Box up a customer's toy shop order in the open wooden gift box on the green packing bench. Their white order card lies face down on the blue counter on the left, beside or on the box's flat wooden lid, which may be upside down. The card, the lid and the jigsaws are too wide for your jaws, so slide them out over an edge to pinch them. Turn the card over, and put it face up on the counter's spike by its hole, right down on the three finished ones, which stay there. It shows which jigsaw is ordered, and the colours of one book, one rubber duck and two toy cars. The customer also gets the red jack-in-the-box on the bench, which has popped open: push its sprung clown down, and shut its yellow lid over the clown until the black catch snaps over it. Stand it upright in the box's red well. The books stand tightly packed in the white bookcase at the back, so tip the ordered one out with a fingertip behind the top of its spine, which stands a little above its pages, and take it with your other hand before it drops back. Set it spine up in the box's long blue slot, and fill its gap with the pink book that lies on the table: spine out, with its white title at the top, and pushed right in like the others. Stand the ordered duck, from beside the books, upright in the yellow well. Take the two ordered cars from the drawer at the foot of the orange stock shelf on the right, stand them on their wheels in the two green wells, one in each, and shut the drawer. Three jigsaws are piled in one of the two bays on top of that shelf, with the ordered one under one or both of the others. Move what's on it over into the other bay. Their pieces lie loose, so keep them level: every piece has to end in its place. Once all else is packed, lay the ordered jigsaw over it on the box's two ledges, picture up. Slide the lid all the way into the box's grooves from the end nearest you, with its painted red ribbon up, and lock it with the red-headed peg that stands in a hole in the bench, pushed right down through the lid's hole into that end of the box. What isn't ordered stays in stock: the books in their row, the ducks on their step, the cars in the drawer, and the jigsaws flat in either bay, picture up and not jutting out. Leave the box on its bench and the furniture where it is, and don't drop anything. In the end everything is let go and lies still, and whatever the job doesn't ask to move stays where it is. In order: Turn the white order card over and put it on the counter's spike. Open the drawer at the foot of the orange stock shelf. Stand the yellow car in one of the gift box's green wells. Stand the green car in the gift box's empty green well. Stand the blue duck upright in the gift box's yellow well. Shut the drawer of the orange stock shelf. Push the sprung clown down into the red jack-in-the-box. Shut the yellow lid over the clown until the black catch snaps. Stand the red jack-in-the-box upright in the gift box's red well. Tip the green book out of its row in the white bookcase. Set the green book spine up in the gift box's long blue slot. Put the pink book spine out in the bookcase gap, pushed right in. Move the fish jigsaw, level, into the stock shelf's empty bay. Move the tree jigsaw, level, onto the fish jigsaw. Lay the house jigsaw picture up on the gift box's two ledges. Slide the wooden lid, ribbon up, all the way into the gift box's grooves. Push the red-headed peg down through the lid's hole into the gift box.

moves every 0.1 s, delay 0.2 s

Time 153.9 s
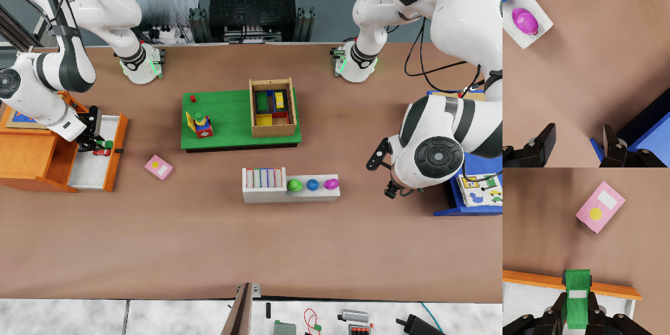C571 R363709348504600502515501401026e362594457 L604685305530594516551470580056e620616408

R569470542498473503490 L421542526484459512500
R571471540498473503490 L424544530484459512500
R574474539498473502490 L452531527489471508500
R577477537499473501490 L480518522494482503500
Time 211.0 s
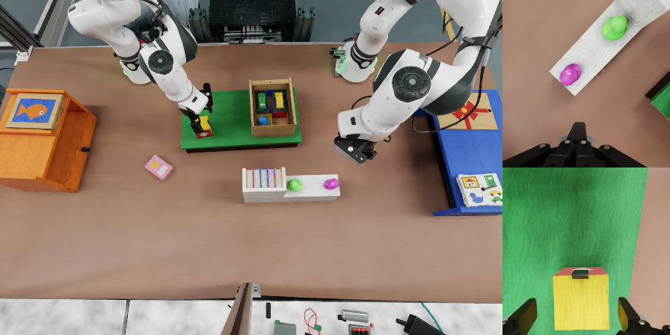C571 R446726376510599503522501403089e376596451 L576690328501600501428500570000e631600432

R502507497
R502505497
R501503498
R501500498
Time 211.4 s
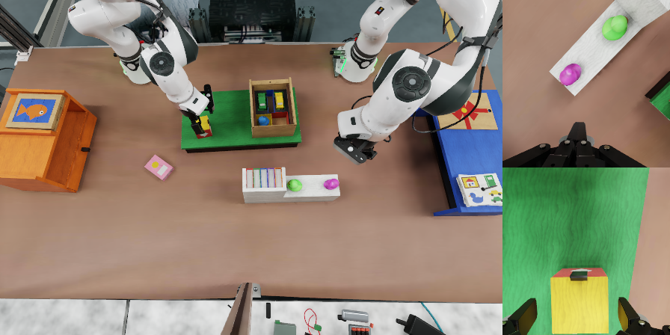C571 R446728375510599503523500403089e377596450 L576690328501600501428500570000e631600432

R502498498
R502497498
R501497498
R500498499
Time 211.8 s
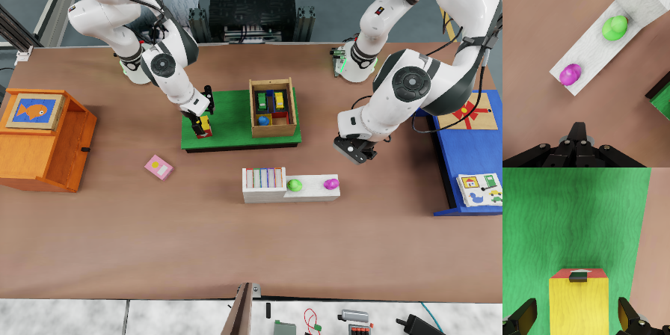C571 R447729375510599503523500403089e377596449 L576690328501600501428500570000e631600432

hold
hold
hold
R499500501501501500460
R499500501501501500460
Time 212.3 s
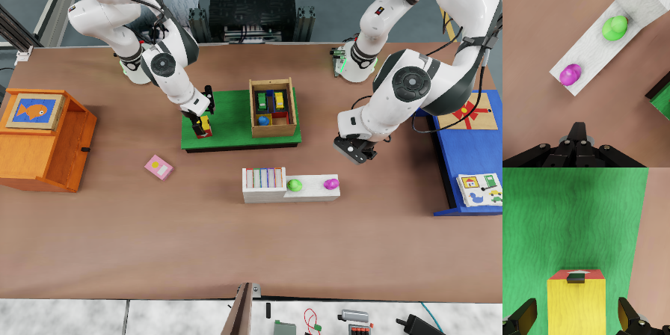C571 R447728375510599502523500403089e377596449 L576690328501600501428500570000e631600432

R499500501501500500460
R499500500501500500460
R499500500501500500460
R499500500501500500460
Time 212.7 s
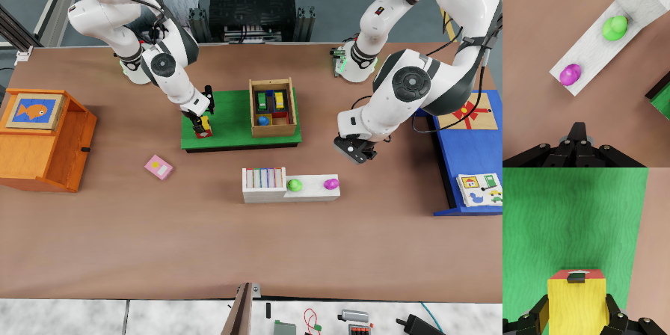C571 R447728375510599503523500403062e377596449 L576690328501600501428500570000e631600432

R499500500500500500460
hold
hold
hold
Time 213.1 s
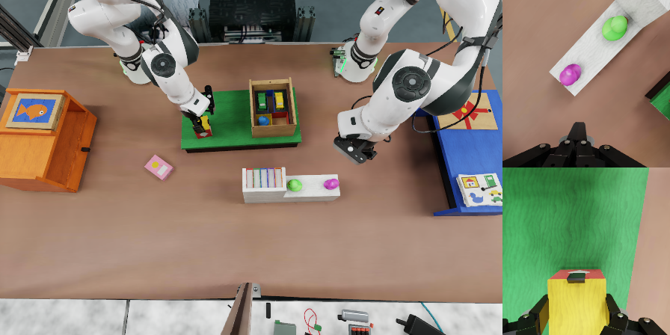C571 R447728375510599503523501403062e377596449 L576690328501600501428500570000e631600432

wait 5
R500471500
R500442500
R501414500
R502394500
R512397503498512498490
R521410506498524497490
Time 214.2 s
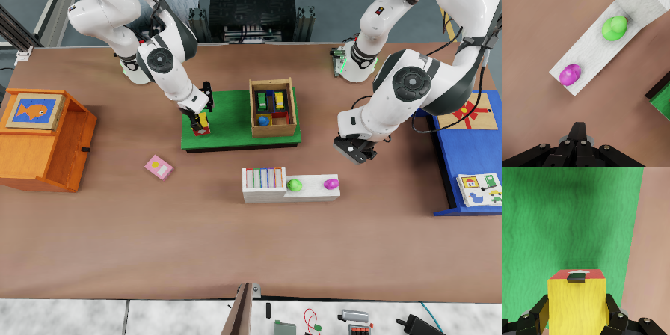C571 R446713374508600505523503403062e374595455 L576690328501600501428500570000e631600432

R533442508498535497490
R541469508499541497490
R544487507500544498490
R544494504500546499490
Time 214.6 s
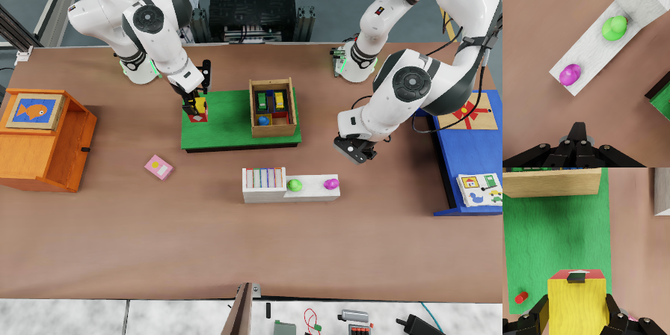C571 R451693375509600500499500400062e371594463 L576690328501600501428500570000e631600432

R545495497499546499490
R547494493498547499490
R548494492498547498490
R549493492498547498490
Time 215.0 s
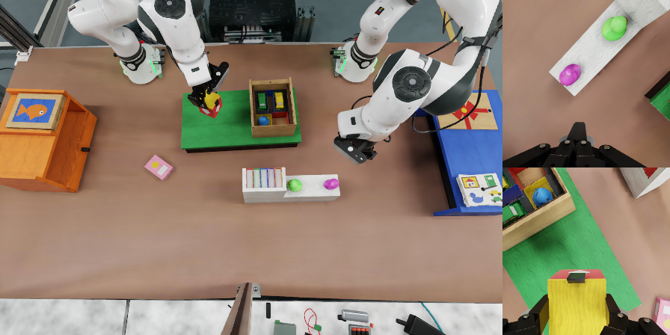C571 R462692379508600497452501412062e374594461 L576690328501600501428500570000e631600432

R549493493498546498490
R549493494498546498490
R549493497499546499490
R549493499500546499490
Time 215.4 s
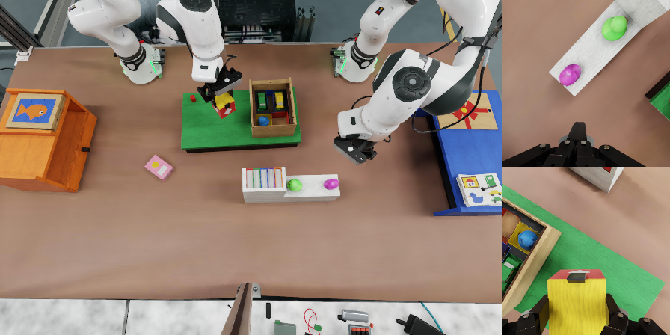C571 R474692379505600492416500446062e378596455 L576690328501600501428500570000e631600432

R549493500500546499490
R550494500499546499490
R549495500499546499490
R549496500499546499490
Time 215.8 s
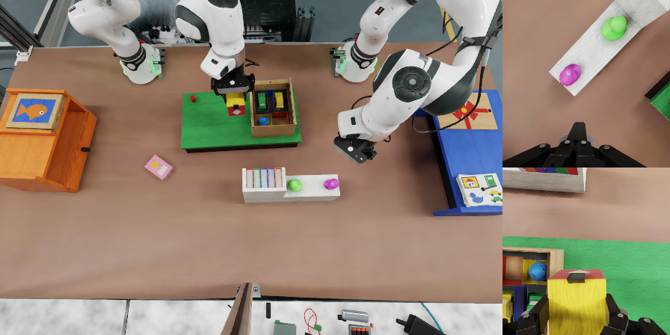C571 R485691380500599490400500493062e385599446 L576690328501600501428500570000e631600432

R548496499499546500490
R548496498499546500490
R548496498499546500490
R549497498499546500490
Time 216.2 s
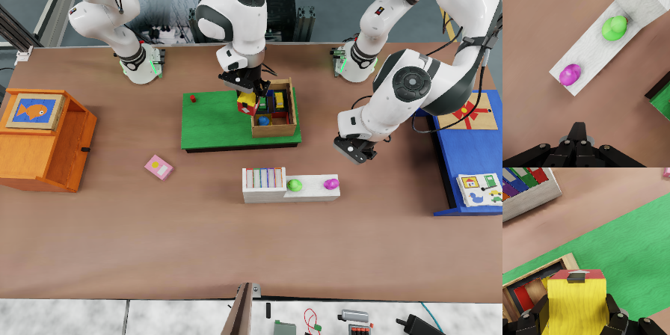C571 R498692381495600492412500547062e394606438 L576690328501600501428500570000e631600432

R549497499498546500490
R549497499498546500490
R549498500498546500490
R549498501498545500490
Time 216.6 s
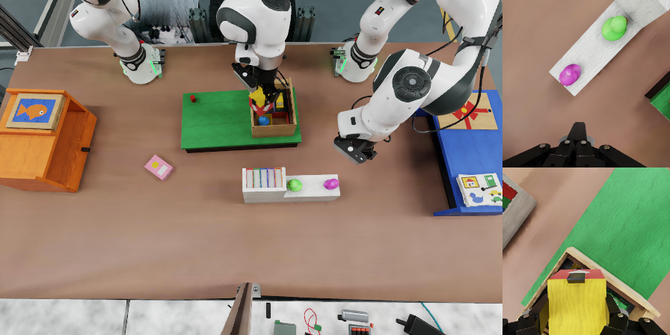C571 R508692381492600495440499580062e404613433 L576690328501600501428500570000e631600432

R543511504498538500490
R539523508498531500490
R528534511499519499490
R519539513499510499490
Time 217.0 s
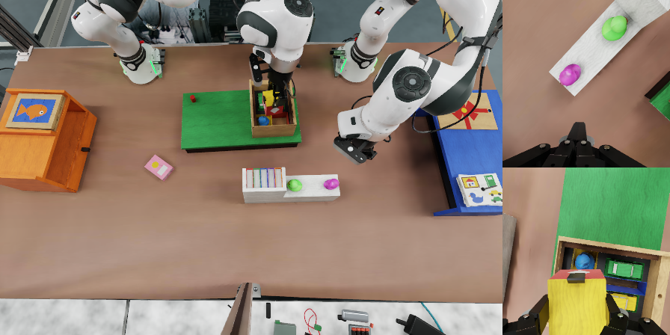C571 R519695381489599499485499599062e416625430 L576690328501600501428500570000e631600432

R513525511499504499490
R509511509498502498490e504498510
R507499507e502494511
R507493508
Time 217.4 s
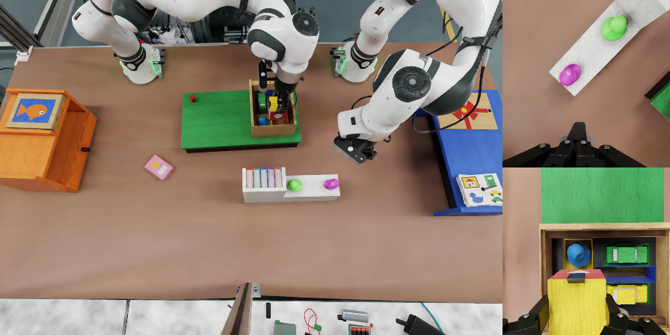C571 R522706383488599501493499600062e420630429 L576690328501600501428500570000e631600432

R506491511
R505491511
R503492510
R500494507
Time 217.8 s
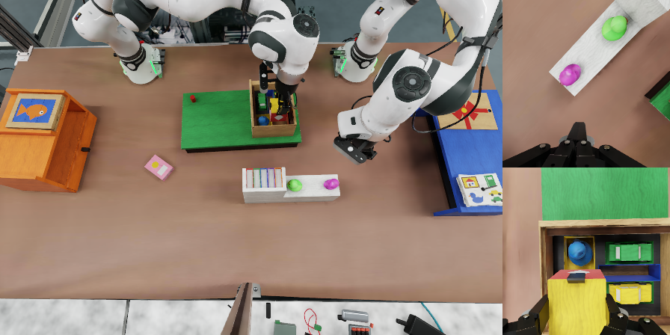C571 R524707383489599499494500600062e420630430 L576690328501600501428500570000e631600432

R498498503
R498501501
R499503499
R501503499
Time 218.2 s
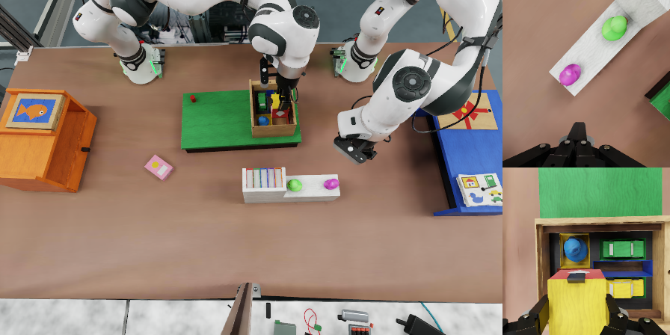C571 R524705385490599498494501600062e420628432 L576690328501600501428500570000e631600432

R502502500
R502500500
R502500500
R502500500
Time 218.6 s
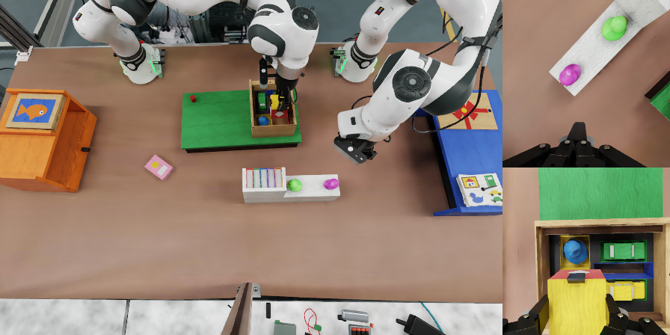C571 R524705385490599498494501600062e420628432 L576690328501600501428500570000e631600432

R502500500
R502500500
R502500500
hold
R502500500
R502500500
R502500500
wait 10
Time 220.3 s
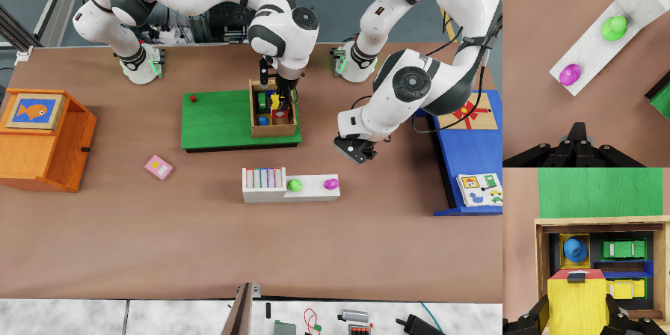C571 R524705385490599499494501600062e420628432 L576690328501600501428500570000e631600432

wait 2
R500509498
R500516497
R501517497
R503518495
R505517494
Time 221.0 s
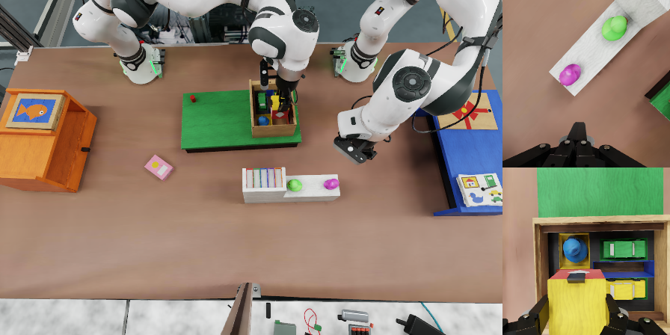C571 R524707385489599499494500600062e420629432 L576690328501600501428500570000e631600432

R506514493e509509504
R506512493e510509506
R506510493
R507508494
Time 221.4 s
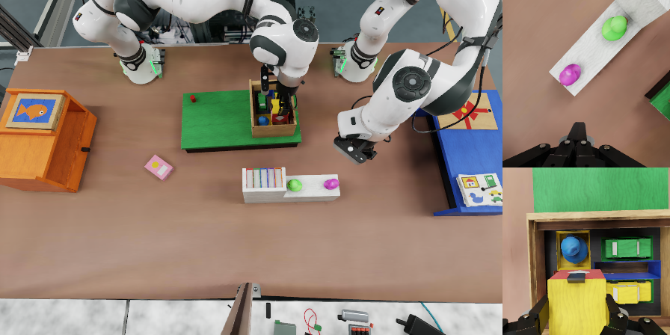C571 R525712384489599501495499600062e422631431 L576690328501600501428500570000e631600432

R507508495499497500490
R507508495499497500490
R505506495499497500490
R503504496499497500490
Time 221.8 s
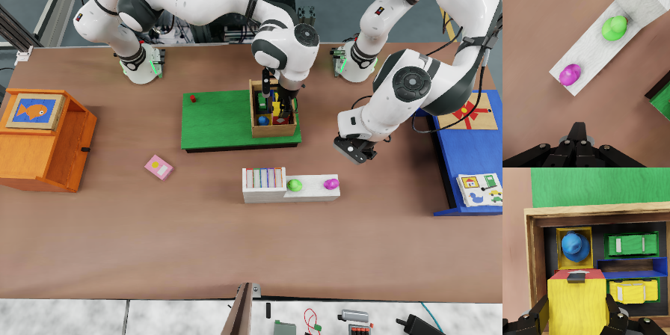C571 R526715383489599500496499600062e423634431 L576690328501600501428500570000e631600432

R502501497499497500490
R501500497499497500490
R501500497499497500490
R501500498499497500490
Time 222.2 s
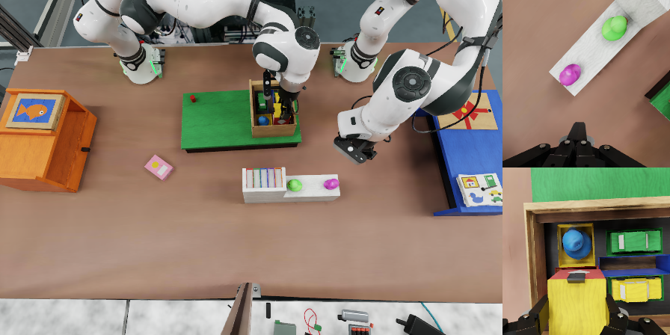C571 R527716383490599500497499600062e424635431 L576690328501600501428500570000e631600432

R501500498
hold
hold
R501509499
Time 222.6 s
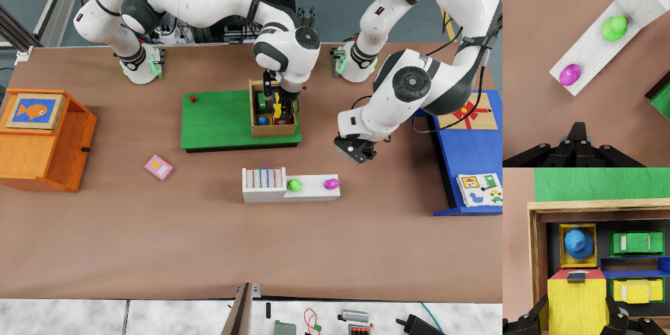C571 R527716382489599500494500600062e425635432 L576690328501600501428500570000e631600432

R500516499
R500520499
R500520499
R500524500
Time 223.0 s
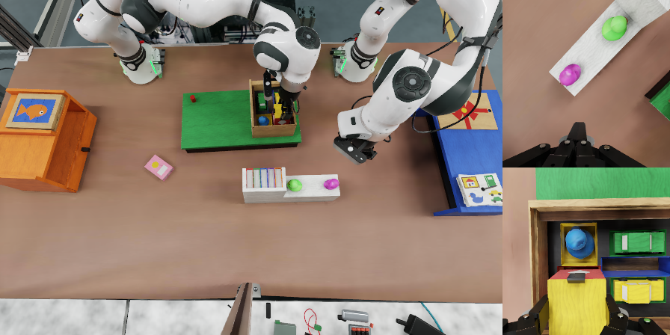C571 R527717382489599499494500600062e425635432 L576690328501600501428500570000e631600432

R500527500e505503505
R500530500e505504506
R500532500
R500530502
R500521502
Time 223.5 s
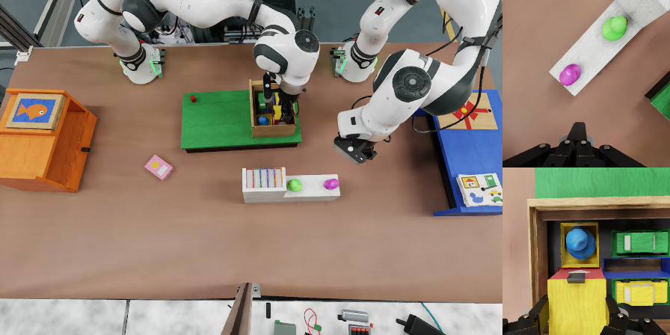C571 R527721381489599499494500600062e426636433 L576690328501600501428500570000e631600432

R499512502
R498505502
R498502502
R498502502
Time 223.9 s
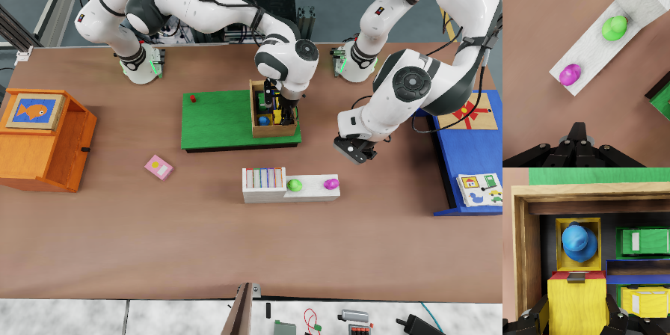C571 R528726381489599499493500600062e427639433 L576690328501600501428500570000e631600432

R498502502
R498502502
R498501502
R498500502
R498498502
R498498502
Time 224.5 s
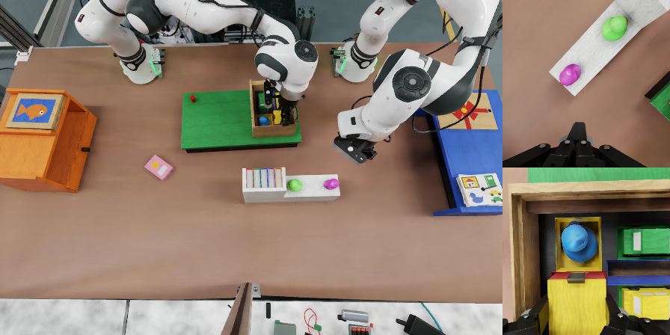C571 R528727381489599499493500600062e427638433 L576690328501600501428500570000e631600432

R498498502500501500514
R498498502500501500507
R498497502500501500507
R497498502
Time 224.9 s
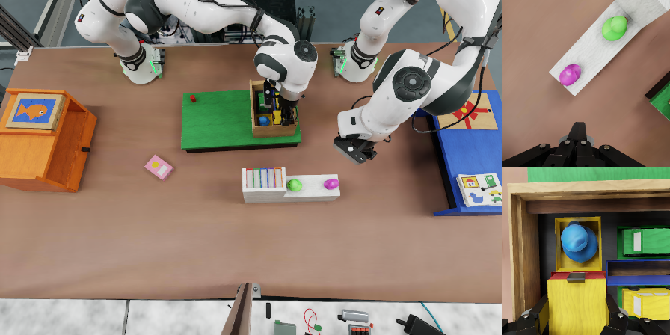C571 R528727382490599499493500600069e427638433 L576690328501600501428500570000e631600432

R495501500
R494504500
R495505500
R497504499
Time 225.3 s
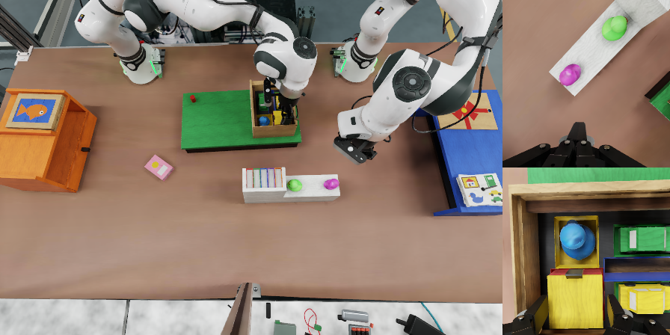C571 R528726382491600499494500600069e426637434 L576690328501600501428500570000e631600432

R497503499
R498502499
hold
hold
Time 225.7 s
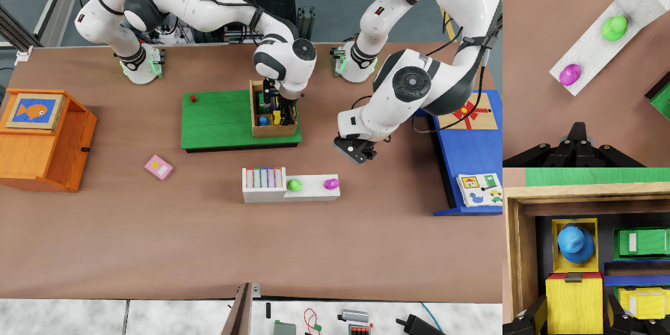C571 R527727382490600499494500600069e426636433 L576690328501600501428500570000e631600432

hold
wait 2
R500485499 L500500500500500500540
R500470499 L500500500500500500540
R500447499 L500500500500500500540
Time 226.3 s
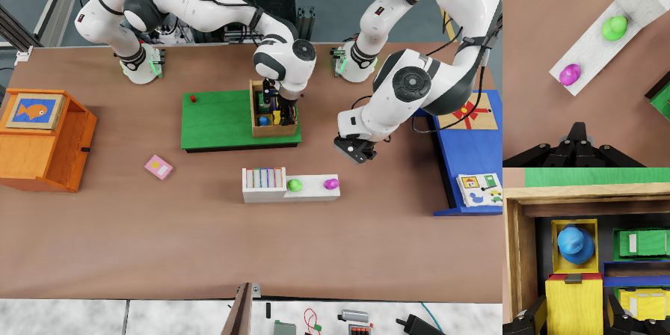C571 R527727382490599499494500600069e426636434 L576690328501600501428500570000e631600432

R502430499 L500500500500500500540
R499418488497493498500 L500500500500500500534
R496415478495485495500 L500500500500500500522
R489436459492472492500 L500500500500500500510
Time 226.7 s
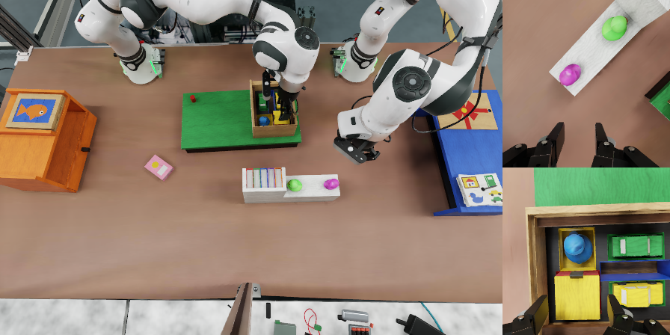C571 R526713382489599499495500600069e424633434 L576690328501600501428500570043e631600432

R481457445489463490500e464457502
R476476436488457489500e456454501
R470487435486455489500
R466490437486454489500 L477497503497486502500
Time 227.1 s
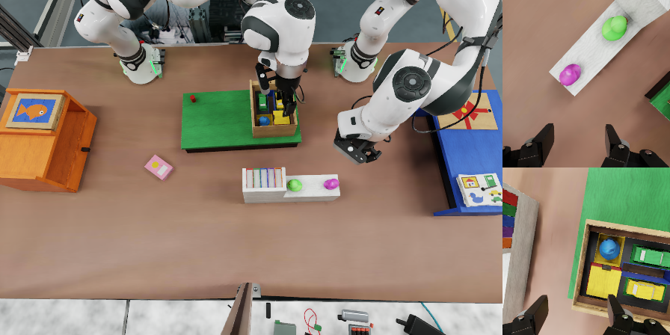C571 R524692367502599487465513593069e417624434 L576690328501600501428500570060e631600432

R465488440486454488500 L454494506494472503500
R468485444487454487500 L434492510491461503500
R471483446488454486500 L424491513489456502500
R473482445487454486500 L419493514484457504500
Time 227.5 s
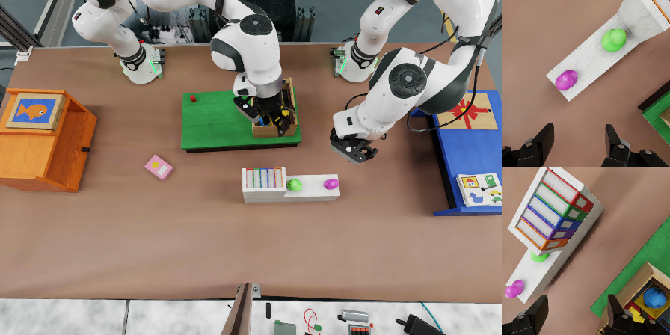C571 R516689347519596478433529568069e406616431 L569690328498600498419500558060e629599433

R477483445487456486500 L419496513478458505500
R486487460490468489500 L448499508482471502500
R490497462491471489500 L451505507476478502500
R495507462491470488500 L453507502471482502500
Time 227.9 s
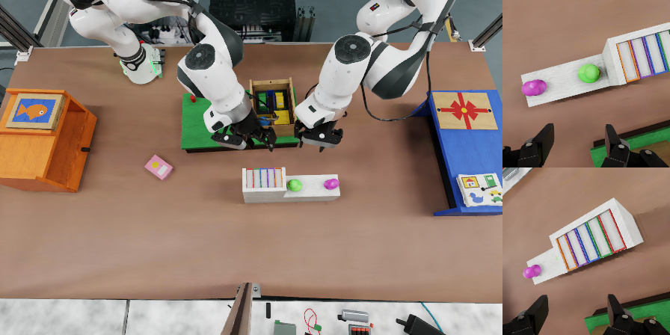C571 R504685328541589481414545524069e395613425 L541687334497598479401501516060e619598437

R502509470493477490500 L459509502475487503500
R504527474495486492500 L455512507473492503500
R510521482497494494500 L467509504479495502500
R514532489498496494500 L463511504475496502500
